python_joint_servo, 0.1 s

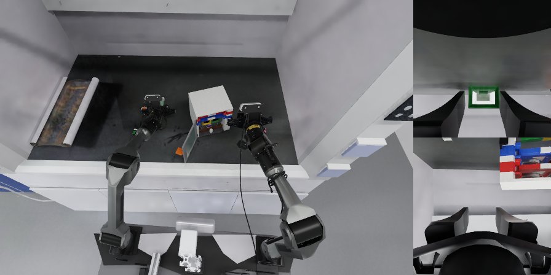R joints 22 88 -77 -35 21 39, 460 -166 234, 92 13 -38, -14 99 0, 39. L joints -9 132 -101 55 14 -63, 632 233 17, 84 6 -54, -7 100 0, 42. Camera -86 -37 940, 51 2 -86, 6 -100 1
right.servo_j([0.385, 1.534, -1.339, -0.611, 0.366, 0.681])
right.gripper.move(0.039)
left.servo_j([-0.159, 2.309, -1.768, 0.968, 0.247, -1.094])
left.gripper.move(0.042)

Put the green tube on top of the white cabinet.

left.servo_j([-0.159, 2.308, -1.770, 0.981, 0.244, -1.105])
